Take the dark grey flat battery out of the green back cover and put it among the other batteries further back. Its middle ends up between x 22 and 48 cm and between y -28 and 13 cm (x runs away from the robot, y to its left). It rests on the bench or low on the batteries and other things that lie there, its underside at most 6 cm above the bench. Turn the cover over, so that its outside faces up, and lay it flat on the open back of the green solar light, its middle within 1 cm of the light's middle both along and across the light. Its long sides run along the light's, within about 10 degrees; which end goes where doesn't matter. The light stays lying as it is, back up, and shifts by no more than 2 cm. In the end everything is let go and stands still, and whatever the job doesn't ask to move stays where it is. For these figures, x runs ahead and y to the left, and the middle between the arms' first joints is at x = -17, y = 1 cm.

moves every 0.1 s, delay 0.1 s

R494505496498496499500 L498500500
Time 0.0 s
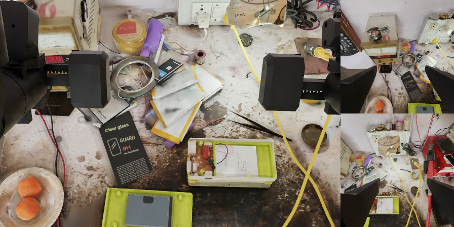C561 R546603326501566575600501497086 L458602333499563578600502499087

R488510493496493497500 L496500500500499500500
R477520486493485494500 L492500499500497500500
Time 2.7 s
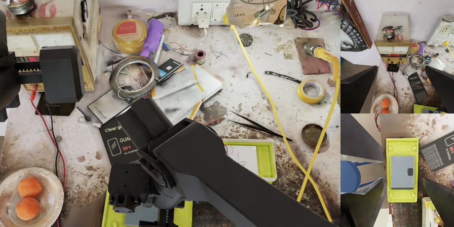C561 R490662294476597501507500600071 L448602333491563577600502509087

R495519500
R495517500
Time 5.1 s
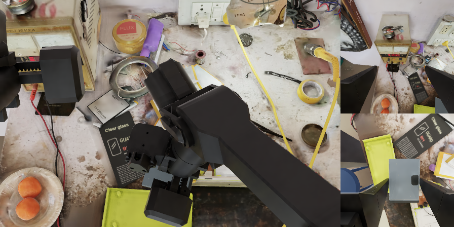C561 R500655309478597507533500594053 L448602333491563577600502509087

R539500554500526500500
R541500556500526500500
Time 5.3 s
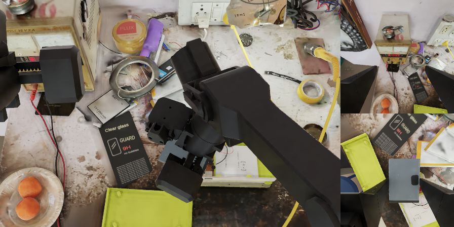C561 R508655320480597511550500587053 L448602333491563577600502509087

R541500556500525500500
R540500555500524500500
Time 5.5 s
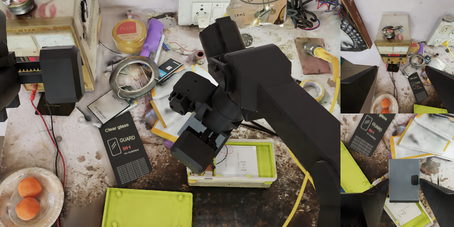C561 R517655331482597515565500576053 L448602333491563577600502509087

R537500552500521500500
R535500549500519500500
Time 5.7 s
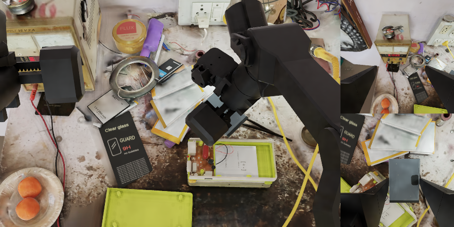C561 R525655341485597517576500565053 L448602333491563577600502509087

R530502541500516500500
R526505535500513500500
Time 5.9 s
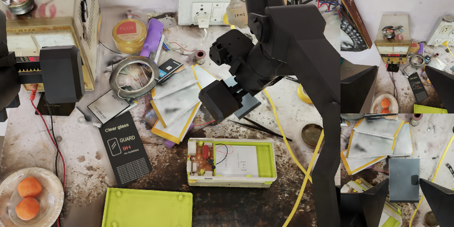C561 R531656349487597519583500556053 L448602333491563577600502509087

R518511523500509500500
R512517516500506500500
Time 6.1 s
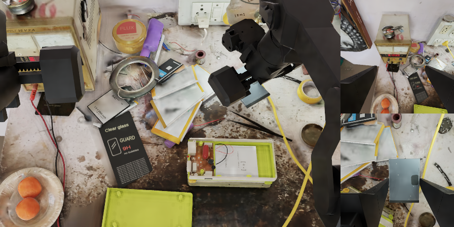C561 R536658354488597519586500550053 L448602333491563577600502509087

R505522507
R501523503
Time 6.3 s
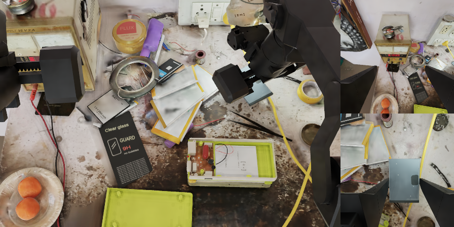C561 R537662356489597520588500548053 L448602333491563577600502509087

R499522500
R499520500
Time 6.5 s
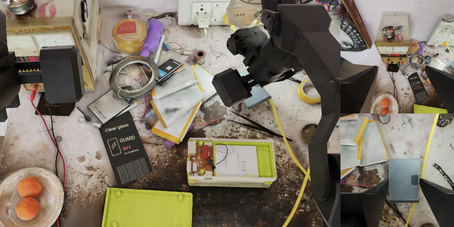C561 R537667356489597520588500548053 L448602333491563577600502509087

R500514500
R500508500
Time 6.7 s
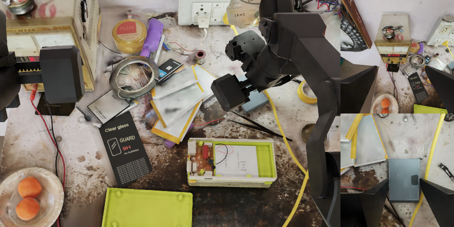C561 R537670356489597520588500548053 L448602333491563577600502509087

R500503500500500500514
R500501500500500500511
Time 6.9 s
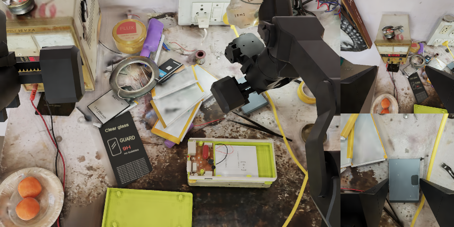C561 R537671356489597520588500548057 L448602333491563577600502509087

R500500500501500500507
hold
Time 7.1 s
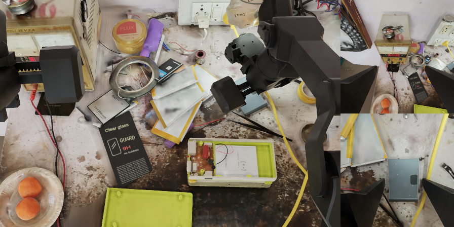C561 R537671356489597520588500548062 L448602333491563577600502509087

hold
hold
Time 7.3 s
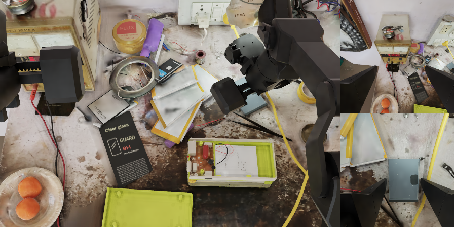C561 R537671356489597520588500548062 L448602333491563577600502509087

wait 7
R500492500
R500484500
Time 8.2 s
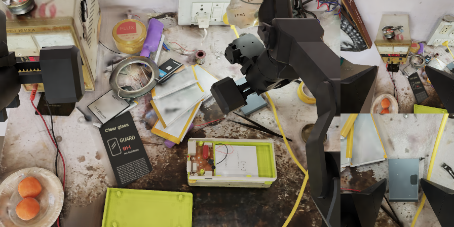C561 R537670356489597520588500548062 L448602333491563577600502509087

R499474499
R498467498
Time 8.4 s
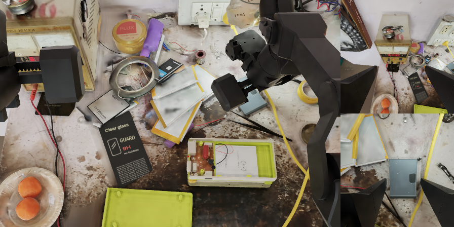C561 R537665356489597520588500548062 L448602333491563577600502509087

R492471488500497500524
R487477480500494500524
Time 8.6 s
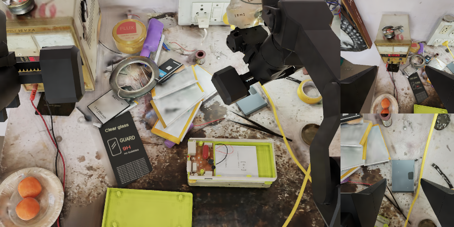C561 R536658354489597521587500549074 L448602333491563577600502509087

R478489468500490500512
R473497461500487501500
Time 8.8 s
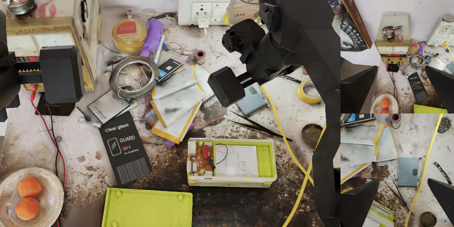C561 R532655349488597520584500554088 L448602333491563577600502509087

R468502453500483502500
R465501449501480502500
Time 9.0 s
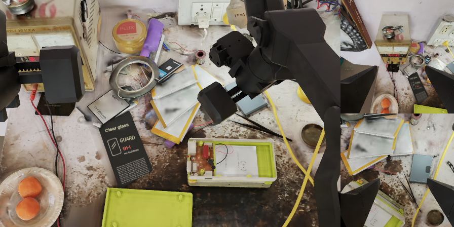C561 R525655340484597518577501563086 L448602333491563577600502509087

R463500444501477502500
R461500444501475502500
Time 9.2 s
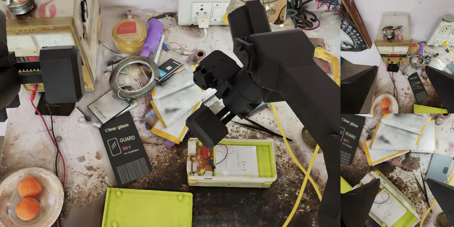C561 R517655329480597516566501575086 L448602333491563577600502509087

R461500444502474502500
R462500444502473502500
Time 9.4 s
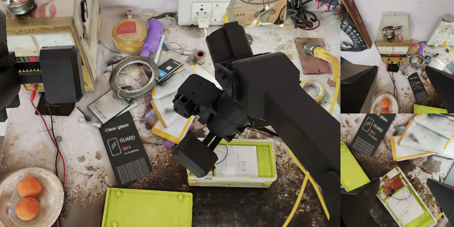C561 R509655318476596513552501586086 L448602333491563577600502509087

R465501448501474502500
R468502452500475502500
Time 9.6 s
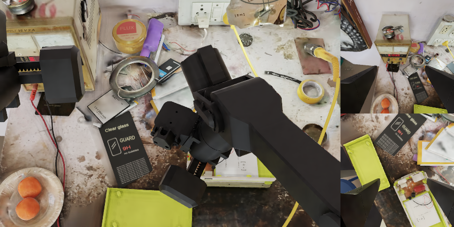C561 R503655310473596511539501592086 L448602333491563577600502509087

R473508461501478502500
R477514467501481502500
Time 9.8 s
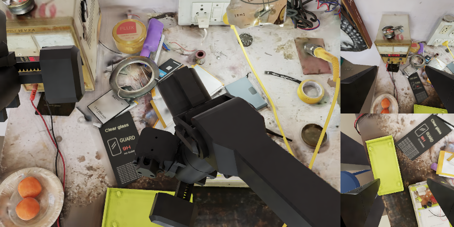C561 R495656299470595505519501598086 L448602333491563577600502509087

R486518478500488501500
R492518487500493500500
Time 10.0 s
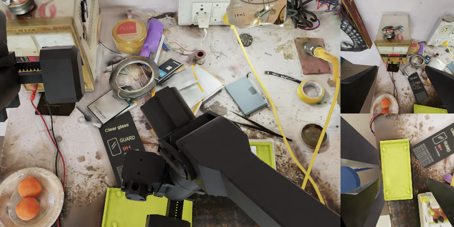C561 R492659295468595502508501600086 L448602333491563577600502509087

R497512496
R499507498
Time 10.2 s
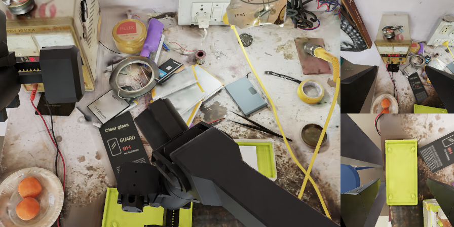C561 R491662293468595502506500600086 L448602333491563577600502509087

R500502500
hold
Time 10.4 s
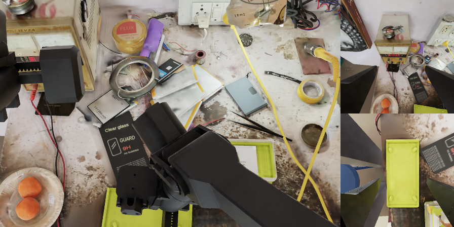C561 R491663293468595502506500600086 L448602333491563577600502509087

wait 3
R500501500
R499501500
R498506500
R497510500
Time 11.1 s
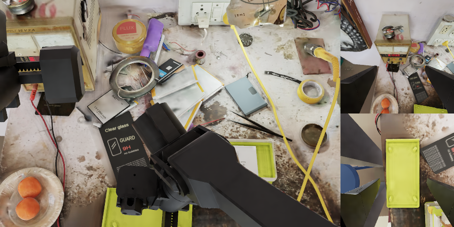C561 R491663294468595502506500600086 L448602333491563577600502509087

R496514500
R494515501
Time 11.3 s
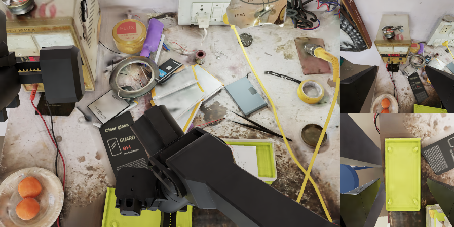C561 R490666294468595502506500600086 L448602333491563577600502509087

R495514500
R496513500
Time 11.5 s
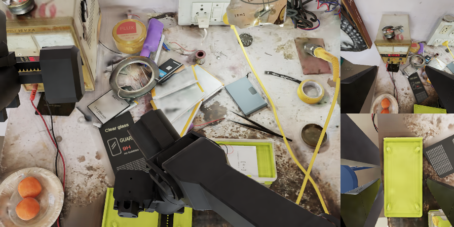C561 R489669294468595502506500600086 L448602333491563577600502509087

R497508500
R499504500
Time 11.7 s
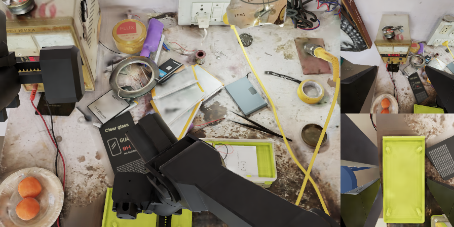C561 R488671294469595502506500600086 L448602333491563577600502509087

R500501500500500500482
R500501500500500500482
